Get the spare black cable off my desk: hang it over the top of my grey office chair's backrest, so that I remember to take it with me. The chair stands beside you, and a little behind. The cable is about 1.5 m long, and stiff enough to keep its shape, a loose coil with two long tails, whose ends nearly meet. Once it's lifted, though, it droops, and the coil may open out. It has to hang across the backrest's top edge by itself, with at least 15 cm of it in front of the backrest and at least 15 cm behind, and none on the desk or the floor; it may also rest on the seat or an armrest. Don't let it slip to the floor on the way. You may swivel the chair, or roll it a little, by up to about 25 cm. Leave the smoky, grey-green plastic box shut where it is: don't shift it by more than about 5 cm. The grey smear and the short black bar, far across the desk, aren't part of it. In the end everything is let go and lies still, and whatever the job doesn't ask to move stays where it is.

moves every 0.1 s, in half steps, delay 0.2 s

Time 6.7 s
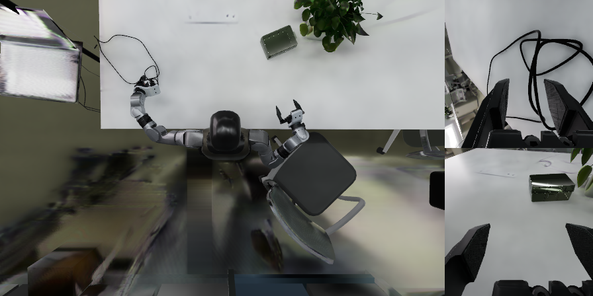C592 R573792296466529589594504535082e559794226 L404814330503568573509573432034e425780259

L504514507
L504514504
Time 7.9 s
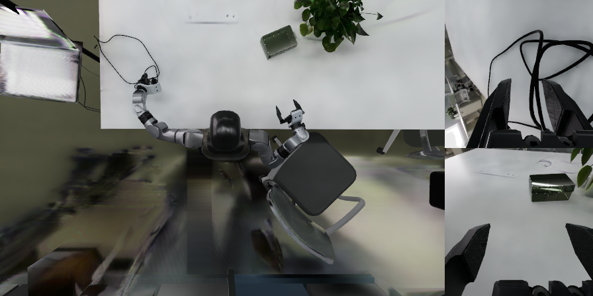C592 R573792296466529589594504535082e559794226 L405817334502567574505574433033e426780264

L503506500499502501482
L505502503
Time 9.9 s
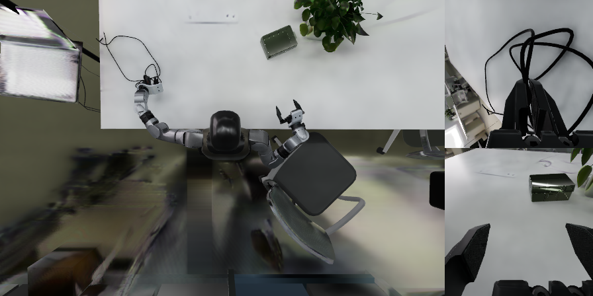C592 R573792296466529589594504535082e559794226 L409819333500571570505570429003e427783261

L625478522505494503497
L627488512504492507497
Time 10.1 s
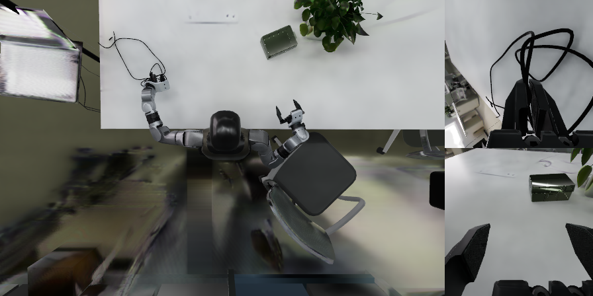C592 R573792296466529589594504535082e559794226 L417815336499570572507572430003e428786259

L633488507504490504497
L634486506505490503497
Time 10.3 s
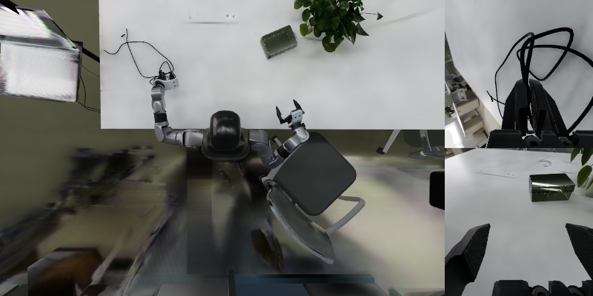C592 R573792296466529589594504535082e559794226 L429815337499569572508572431003e431791259

L634490503506488500497
L633494504504486499497
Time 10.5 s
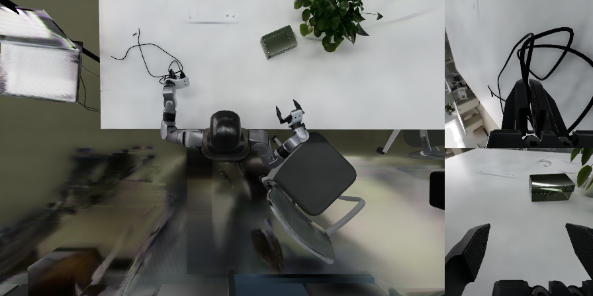C592 R573792296466529589594504535082e559794226 L444814339497569573510572432003e437796262

L626496508506484497497
L620498511506486497497
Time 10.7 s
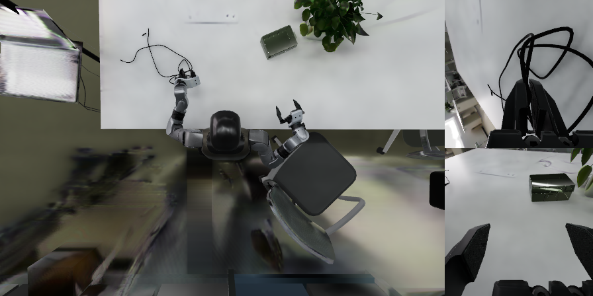C592 R573792296466529589594504535082e559794226 L454814339496568573513573433003e442799266

L597510507503480500497
L581516503500474503497
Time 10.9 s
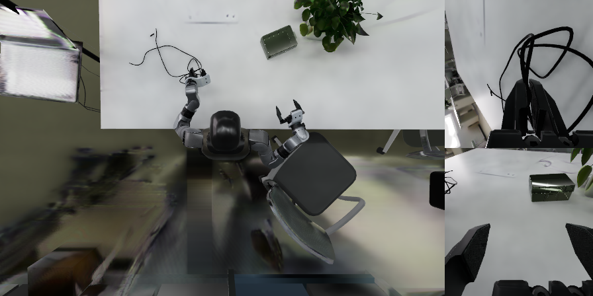C592 R573792296466529589594504535082e559794226 L466813340494567574517573434003e451802270

L550522498498472507497
L526524499498472510497
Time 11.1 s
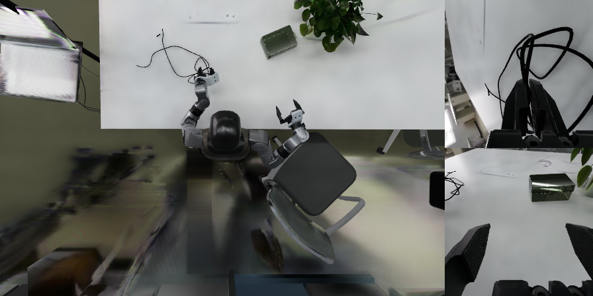C592 R573792296466529589594504535082e559794226 L476815341489568572524573435003e461803274

L509516498500482508497
L506502500504492504497e507494510
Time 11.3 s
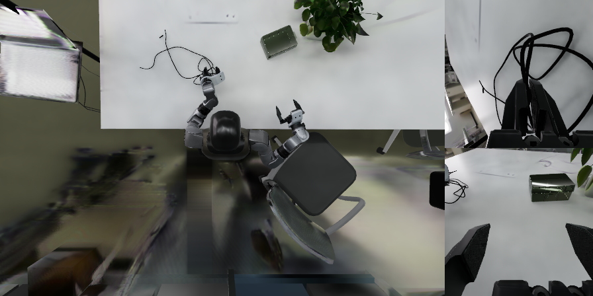C592 R573792296466529589594504535082e559794226 L479817341484569570527572436003e466803275

L504492502e494496508
L511492501
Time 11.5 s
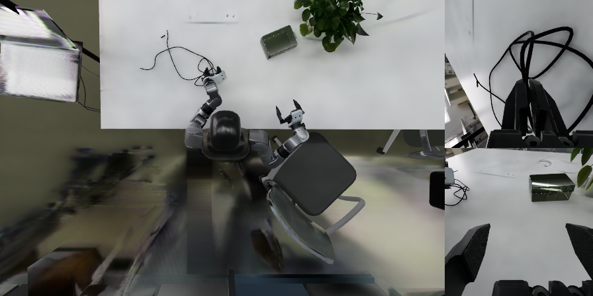C592 R573792296466529589594504535082e559794226 L479819341478570568529572437003e469803276

L514494498
L513494499
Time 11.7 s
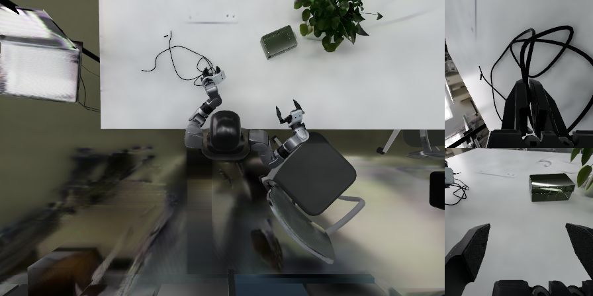C592 R573792296466529589594504535082e559794226 L478819341477568569529573438003e468803276

L508494500
L506494500
